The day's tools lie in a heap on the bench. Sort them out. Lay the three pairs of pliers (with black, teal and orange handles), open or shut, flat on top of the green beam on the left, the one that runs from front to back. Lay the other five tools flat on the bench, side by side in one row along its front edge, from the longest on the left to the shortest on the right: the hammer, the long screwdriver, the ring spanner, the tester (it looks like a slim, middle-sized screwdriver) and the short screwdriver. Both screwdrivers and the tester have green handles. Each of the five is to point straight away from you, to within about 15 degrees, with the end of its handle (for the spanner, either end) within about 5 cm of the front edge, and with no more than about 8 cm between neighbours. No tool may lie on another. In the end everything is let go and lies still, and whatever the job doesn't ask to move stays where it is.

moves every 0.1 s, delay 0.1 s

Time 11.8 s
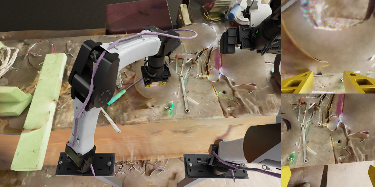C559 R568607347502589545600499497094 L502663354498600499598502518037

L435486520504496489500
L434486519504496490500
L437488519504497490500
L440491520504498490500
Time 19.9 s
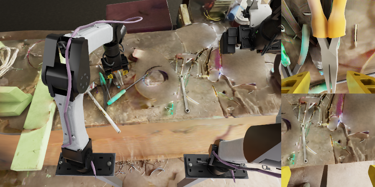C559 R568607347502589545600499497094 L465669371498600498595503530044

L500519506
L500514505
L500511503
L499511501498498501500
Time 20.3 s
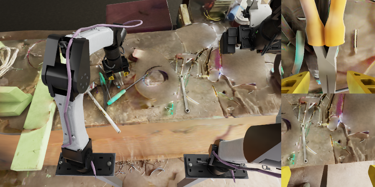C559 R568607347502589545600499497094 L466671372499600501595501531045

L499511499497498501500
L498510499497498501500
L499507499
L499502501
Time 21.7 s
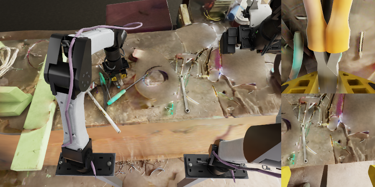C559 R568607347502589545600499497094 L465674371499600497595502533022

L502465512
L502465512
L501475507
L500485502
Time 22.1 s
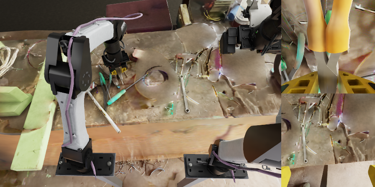C559 R568607347502589545600499497094 L466666375500600499595501533022

L499491498
L499492499
L500491502
L500491504
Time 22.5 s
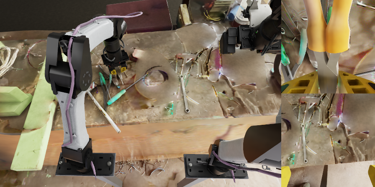C559 R568607347502589545600499497094 L466665373499600496595503533022

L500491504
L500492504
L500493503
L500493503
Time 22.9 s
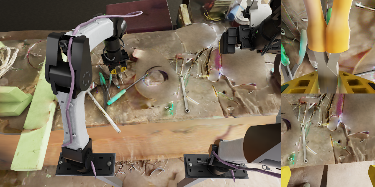C559 R568607347502589545600499497094 L466665374499600497595502533022

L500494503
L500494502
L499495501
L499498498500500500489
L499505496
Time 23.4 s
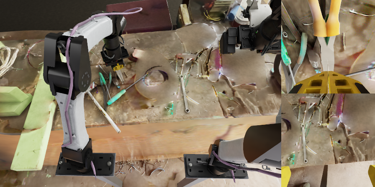C559 R568607347502589545600499497094 L466661376499600501595501533000

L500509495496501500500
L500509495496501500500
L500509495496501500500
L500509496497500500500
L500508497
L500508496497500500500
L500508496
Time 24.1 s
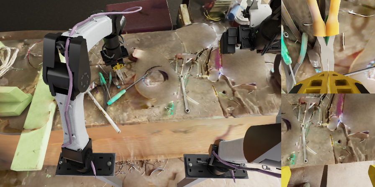C559 R568607347502589545600499497094 L466661376499600501595500533000

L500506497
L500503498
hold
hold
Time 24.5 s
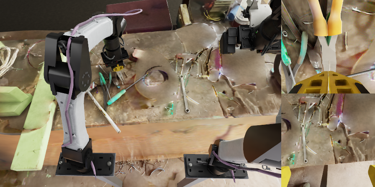C559 R568607347502589545600499497094 L466663375499600499595502533000

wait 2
L488496499497498501514
L475493497494496503511
L454490496488493505528
L439488495483492507520
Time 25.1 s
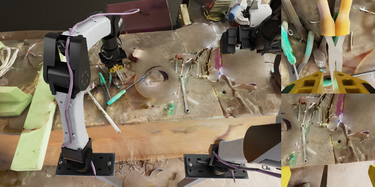C559 R568607347502589545600499497094 L462663374498600495593503535016

L450497499485495506514
L467507500488498505500
L487508497492502504500
L498502497495503503500
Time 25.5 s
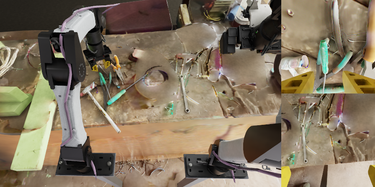C559 R568607347502589545600499497094 L447664377495598483589512544034

L499495498498503502500
L500493500499503502500
L500494500500502502500
L500495500500502502500
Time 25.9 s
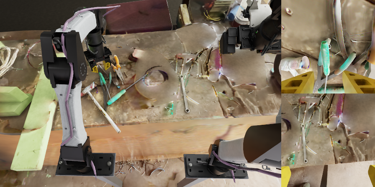C559 R568607347502589545600499497094 L447665376495598481590513542034

L500497499
L500497500
L500498500
hold
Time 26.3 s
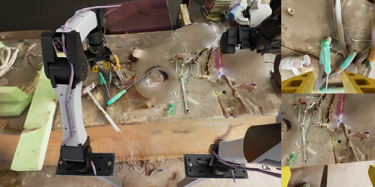C559 R568607347502589545600499497094 L447664376493598481590514541034

hold
hold
L499504499502500496500
L498508497504501491500
L499519495506500489500
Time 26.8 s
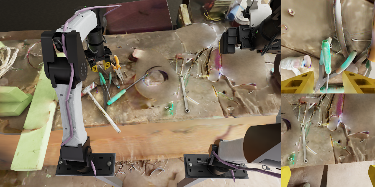C559 R568607347502589545600499497094 L446665376493598480591515540034

L499522497508500487500
L500519505510499490500
L503516510511499493500
L504507512510499495500
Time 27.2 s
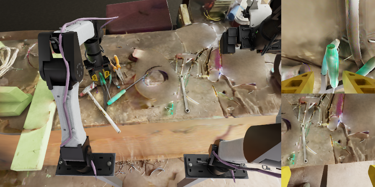C559 R568607347502589545600499497094 L445674371500598479592508539034

L504500510508499496500
L503494510507499496500
L502494508506499496500
L502494508506499496500
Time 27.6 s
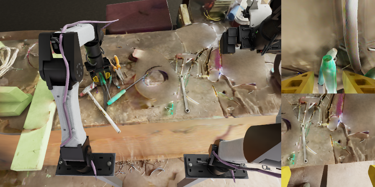C559 R568607347502589545600499497094 L446676372501598481592507539034

L503494508506498496500
L502495506505498497500
L501496502503499498500
L499498499501499499466
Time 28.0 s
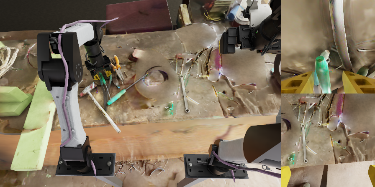C559 R568607347502589545600499497094 L447675374504599486592502539034

L498500498499499500466
L499501498499499500487
L499500498499500501489
L499500498499500501489
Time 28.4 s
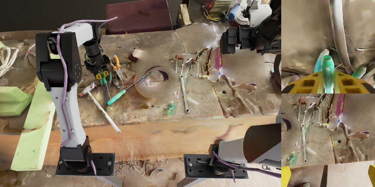C559 R568607347502589545600499497094 L447675374505599487592500540012

L499501498499500501489
L499494499
L499488499
L499480501
L499472505
L500468508
L500468506
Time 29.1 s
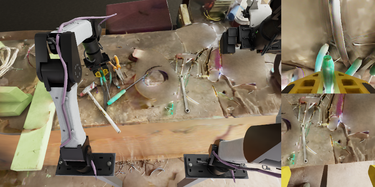C559 R568607347502589545600499497094 L447671375505599486592501540012

L500478501
L499487498
L500494496
L500495498
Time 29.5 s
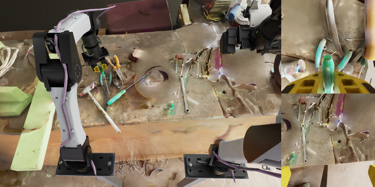C559 R568607347502589545600499497094 L447665376505599487592501540012

L500495501
L500495502
L500496502
L500498501
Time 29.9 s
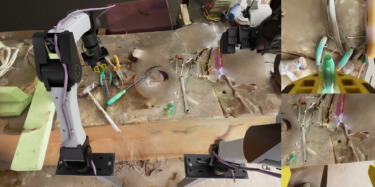C559 R568607347502589545600499497094 L447664376505599486592501540012

hold
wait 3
R509500497500504500500 L505491499500505500490
R518500495500508500500 L510483497500510500490
R533500490500514500500 L523482492500523500490
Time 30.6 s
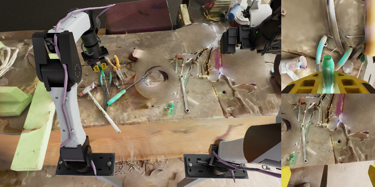C559 R569607347503589545600499496094 L447663376505599486592501539012

R542500487500518500500 L536486486500535500490
R538500487500516500500 L545491481500544500490
R528500490500512500500 L546496480499548500490
R514500494500506500500 L542501478499549501490
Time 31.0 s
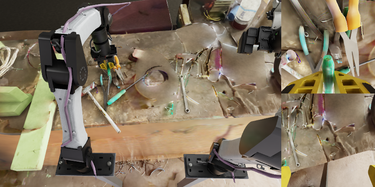C559 R582607343511589543597499477094 L458658373501599487600500508012

R506500498 L540504479498549501490
L540504480498549501490
L541503483499550500490
L541503482499550500490
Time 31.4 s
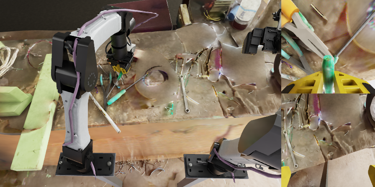C559 R584607342512589543597499474094 L473658367494599488592501460012

L541503482500550500490
L541503483500550500490
L542503484500550500490
L542503486500550500490
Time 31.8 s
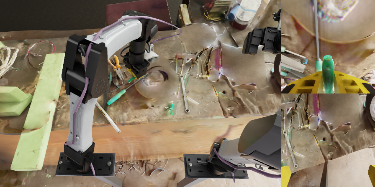C559 R584607342513589543597499474094 L487658361488599491562500421012

L544503488501550500490
L545504490501549499490
L546507489500549500490
L546510489499550501490
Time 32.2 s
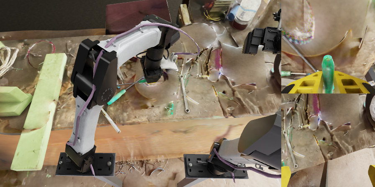C559 R584607342513589543597499474094 L501655355487599500517502401012

L547514489498550502490
L546515488498550502490
L546515487498550502490
L545514486498551503490
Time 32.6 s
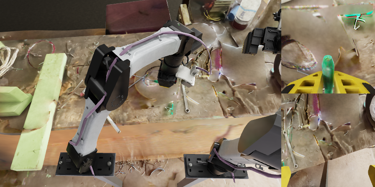C559 R584607342513589543597499474094 L516655350489599507469503405012

L547513486498551502490
L546515485498551503490
L545517483498551503490
L544522483499551504490
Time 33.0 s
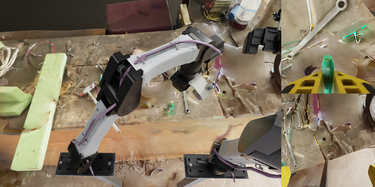C559 R584607342513589543597499474094 L532655346495599513428506431012

L545527482499551504490
L541538484499547504490
L538547487499543503490
R498500501 L530552490498533503490
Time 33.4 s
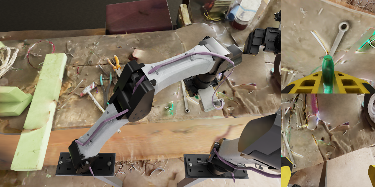C559 R586607342514590542596498473094 L544659341499599515405503470012

R496500501 L525555491498524502490
R498500501 L516553494498515502490
L508550496497509502490
L505539497497506502490
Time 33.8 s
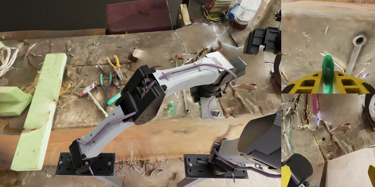C559 R585607342513589543596499473094 L550669339501599515400502492012

L505530497497504501490
L504524496497503501490
L502523495497503501490
L501523495497503502490
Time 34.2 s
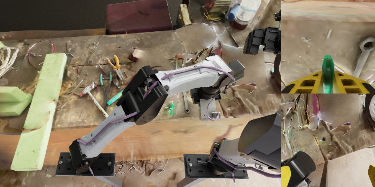C559 R585607342513589543596499474094 L551672339502599516400503494012

L500522495497502502490
L500519495497502502519
L500514495497501501519
L501507496498501501516
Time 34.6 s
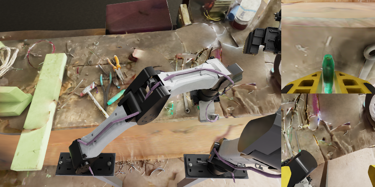C559 R585607342513589543596499473094 L551677339500599515400501495022

L501501497
L501499498
L501497499
L501497500
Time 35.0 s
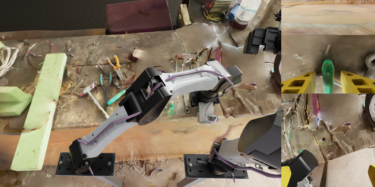C559 R585607342513589543596499473094 L551679338500599513400500496030

L500497500
L500497501
hold
hold
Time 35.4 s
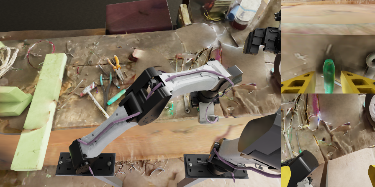C559 R585607342513589543596499473094 L551678338500599513400500496030

hold
hold
hold
hold
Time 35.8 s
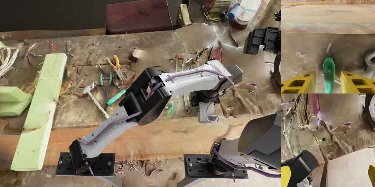C559 R585607342513589543596499473094 L551678338500599513400500496030

hold
L500491499
L500481498
L500471497501500499500
L499467495501499498500
L480469496500484499500
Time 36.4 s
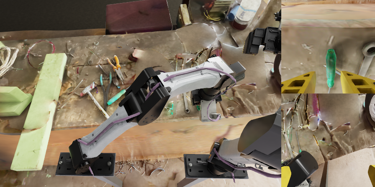C559 R585607342513589543596499473094 L552674338500599513400501496030

L465466499499470499500
L448466504499454498500
L440469509500443497500
L435477513500436496505
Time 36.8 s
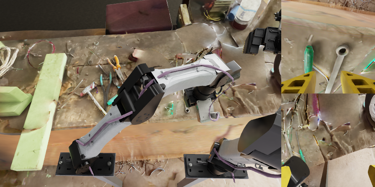C559 R585607342513589543596499473094 L541669336494599510404497472030

L437483514501434495505
L441487512502434494500
L445487511504434493500
L446487511505434493500
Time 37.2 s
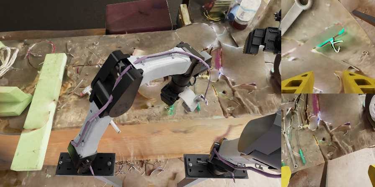C559 R585607342513589543596499473094 L518667340487599503439494421034

L446487512506434493500
L446488512506434493505
L445489512506434493505
L445490512506434494505
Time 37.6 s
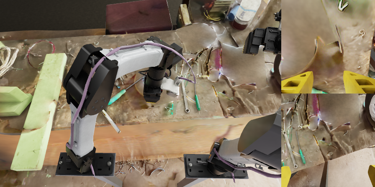C559 R585607342513589543596499473094 L498665343488599497499497400038

L445491512507435494500
L444492512507435495500
L443493511507436496500
L444493512508436497500
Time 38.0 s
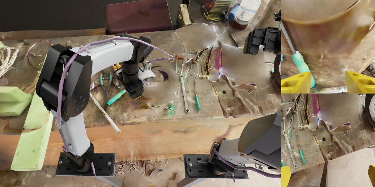C559 R585607342513589543596499473094 L478664346493600494560499420041

L444493511508436498500
L444496513508437498505
L444498514508438499505
L461506517507454499500
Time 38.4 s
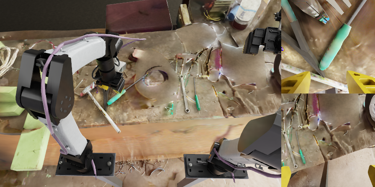C559 R585607342513589543596499473094 L459664350497600494596501472045

L478513519506470500500
L493511515505484500500
L498509510504491500500
L498503506504494500500
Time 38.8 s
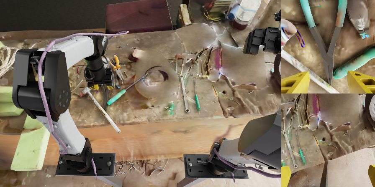C559 R585607342513589543596499473094 L452667354498600496600502501046

L498500504504496500500
L498500502503497500500
L498500501502497500500
L498500501502498501500
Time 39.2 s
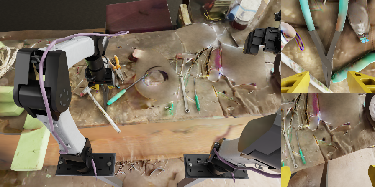C559 R585607342513589543596499473094 L452667354499600497600501504046

L498499501
L498498501
L498497501
L498497501
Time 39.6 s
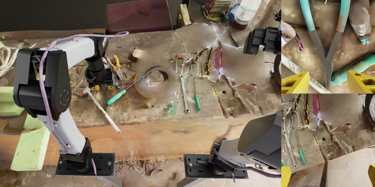C559 R585607342513589543596499473094 L452668354499600497600501505046

L498497500
L499498500
hold
hold
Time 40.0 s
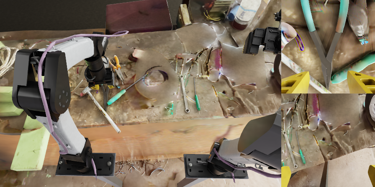C559 R585607342513589543596499473094 L452667355499600499600501505046

hold
L499508499
L498515499
L498524500
L499529502
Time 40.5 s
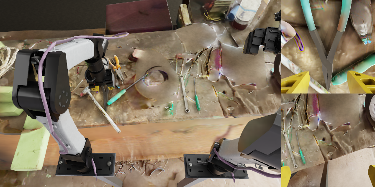C559 R585607342513589543596499473094 L451669354499600498600501505046

L499529504
L500529504
L500520504
L500513504
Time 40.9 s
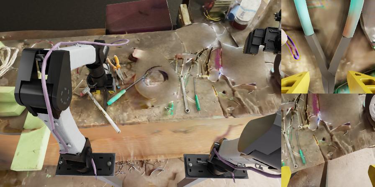C559 R585607342513589543596499473094 L451676353499600499600501506046

L500508503
L500508501
L500508500
L499507499
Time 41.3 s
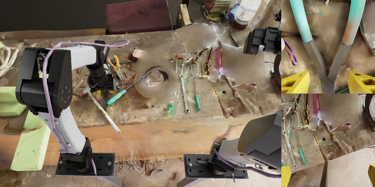C559 R585607342513589543596499473094 L451677355499600500600501506046

L499504499
hold
L500500500500500500460
L500500500500500500460
